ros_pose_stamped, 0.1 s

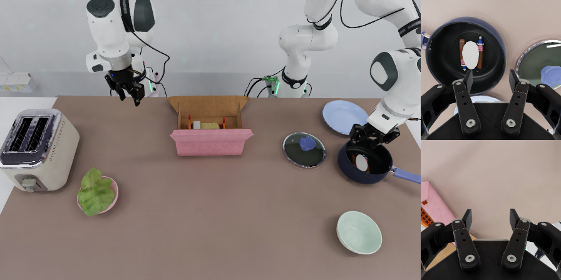R 385 -310 204, 0 -1 -100, -44 -90 1, 60. L 526 511 144, -2 1 -100, -12 -99 0, 60. Camera 1052 -32 900, -58 1 -81, 0 100 2
right_pose: {position: {x: 0.3847, y: -0.3099, z: 0.2041}, orientation: {x: 0.975, y: -0.224, z: 0.001, w: 0.003}}
right_gripper: {position: 0.0599}
left_pose: {position: {x: 0.5265, y: 0.5107, z: 0.1443}, orientation: {x: -0.998, y: 0.059, z: 0.011, w: 0.003}}
left_gripper: {position: 0.0602}

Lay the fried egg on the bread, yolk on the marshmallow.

right_pose: {position: {x: 0.3847, y: -0.3099, z: 0.2041}, orientation: {x: 0.974, y: -0.225, z: 0.000, w: 0.002}}
right_gripper: {position: 0.0601}
left_pose: {position: {x: 0.5396, y: 0.5367, z: 0.1324}, orientation: {x: -0.997, y: 0.075, z: 0.015, w: 0.011}}
